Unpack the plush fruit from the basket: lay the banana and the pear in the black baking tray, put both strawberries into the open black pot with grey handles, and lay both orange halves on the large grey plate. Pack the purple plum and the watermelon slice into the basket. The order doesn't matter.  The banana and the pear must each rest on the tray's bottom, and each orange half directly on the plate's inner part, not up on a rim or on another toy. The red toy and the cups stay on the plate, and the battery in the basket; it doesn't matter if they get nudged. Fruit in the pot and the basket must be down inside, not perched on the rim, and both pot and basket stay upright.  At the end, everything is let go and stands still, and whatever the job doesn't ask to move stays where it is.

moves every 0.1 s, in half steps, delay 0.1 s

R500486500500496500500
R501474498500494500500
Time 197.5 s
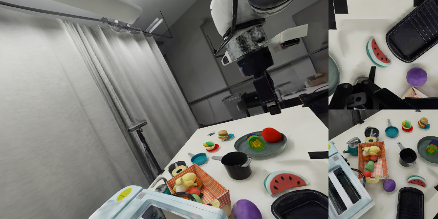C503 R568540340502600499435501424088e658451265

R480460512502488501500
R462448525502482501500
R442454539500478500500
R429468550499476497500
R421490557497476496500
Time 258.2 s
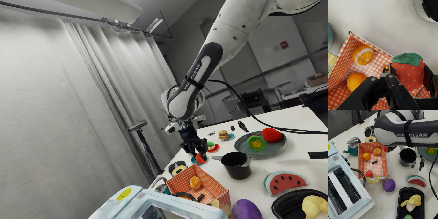C503 R510579395501600501572500431039e597473321

R595492509508486498490
R600498509508486498490
R601504507508486498490
R599510506508486498490
R596516507508486498490
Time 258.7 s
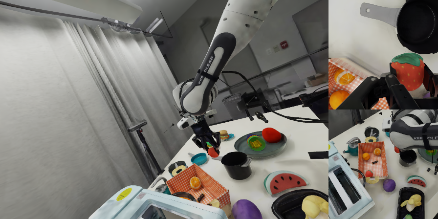C503 R527580397504600504575500433039e603466318

R568510505505488498490
R556514505505488498490
R546514507507488499490
R543516509507488499490
R534512509505488498490
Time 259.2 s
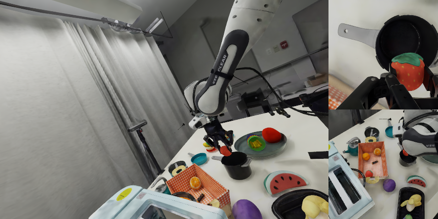C503 R540585397507600507577499436039e608463316

R526510512504490500490
R517508511504490500490
R513508514506490501490
R511508513504490500490
R508508514504490500490
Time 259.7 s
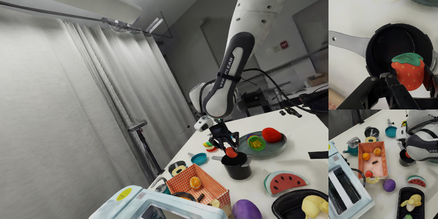C503 R545589397508599508578499437039e608463316

R508510515504492502490
R507510517504492502490
R505510516504492502490
R502506517504492502490
R498502517504492502490
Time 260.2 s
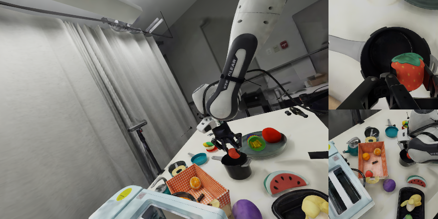C503 R547591397509599509578499438039e609463316

R496500516504492502490
R495498518504492502490
R495498518504492502490
R497500514502494501490
R497500510
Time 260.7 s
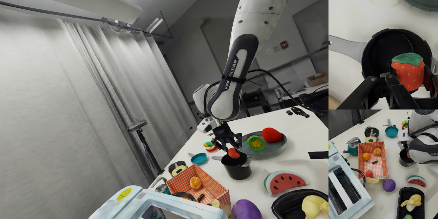C503 R547591398508599511580500440039e609463317

R496502507
R494500503
R494500503
R495500502
R495500502
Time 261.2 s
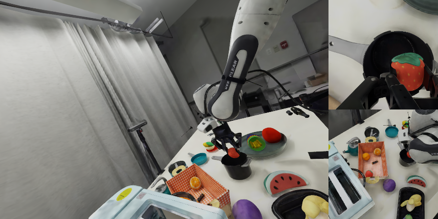C503 R547591399507599511580500440039e609463317

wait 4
R504498497
R502498496
R502498496
R502498496
R504498497
R504504502498512499490
R504510505497522501490
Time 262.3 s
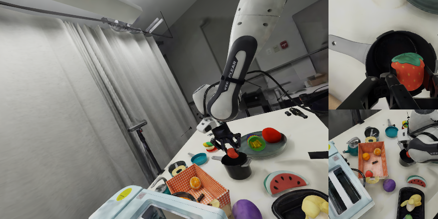C503 R546591400507599511580501440039e608463318

R504520509497528501490
R501528512496532503490
R501548512496524503490
R501564512496516503490
R501576512497510501490
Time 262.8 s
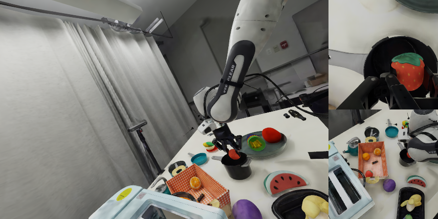C503 R548595401509599509572499431039e607465320

R498582512498508504490
R493560512500506504515
R492538511502506505515
R490516510504506505515
R490502510504506505508
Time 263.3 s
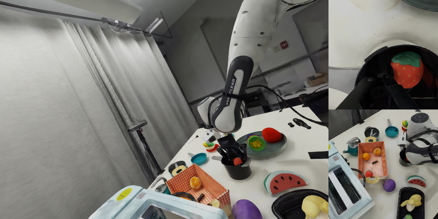C503 R549607401510599506571497430054e604470325

R492500507504506505500
R493500505503504504500
R494502503
R496502500
R496504498
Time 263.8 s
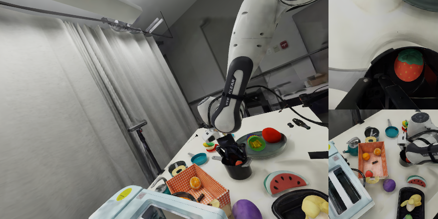C503 R548606403509599507570499428054e604471325

R497504496
R499502497
R505492491
R510482485
R510454482
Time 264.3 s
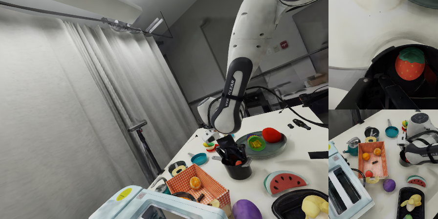C503 R548607402508599507570499428054e603470324

R510428478
R505406473499498502500
R504392468495494502500
R490400460491488504500
R477412454488482505500
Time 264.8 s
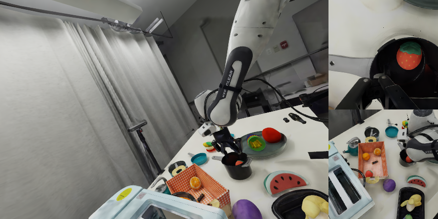C503 R545596402506599509569502428054e606467321

R467434452485480506507
R459450453485478506507
R451460455485476506505
R443464458485476508500
R437468457485474508500
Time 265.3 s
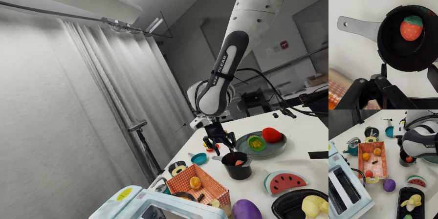C503 R536586395500600503576502435061e608463316

R433470457485474508500
R430476457485474510500
R427482458485474510500
R426490460484474509500
R423494461484474509500
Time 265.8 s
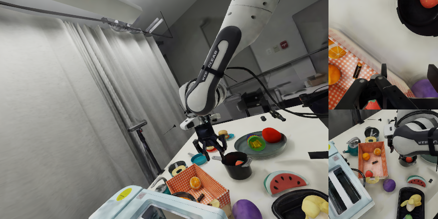C503 R522582386493600497583504445061e606464316

R423496461484474509500
R422498460484472509500
R423502458484472509500
R423506458484472509500
R423512458484472512500
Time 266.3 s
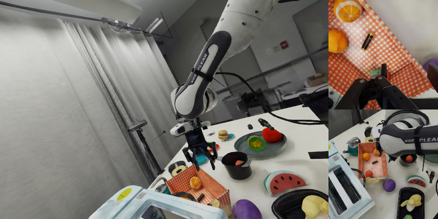C503 R505582376486598487590507457061e601468319

R424516459484474512500
R449512472487478507500
R456516476487480507500
R461516479490480506500
R462516477489482508500
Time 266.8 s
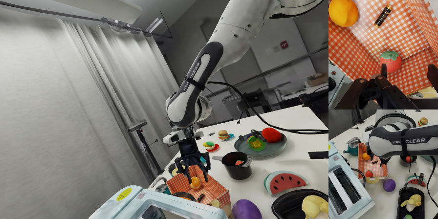C503 R495586371483597481593509465061e597473322

R471512482490484506500
R476512485491486504500
R483512489493486505500
R487510491493486505500
R489510492493488505500
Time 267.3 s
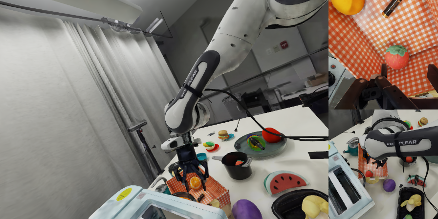C503 R490591367482595476595511470061e594477325

R489508492494488503500
R489508494495488504500
R488506493494488506500
R491504495495490504500
R492498498495492504500
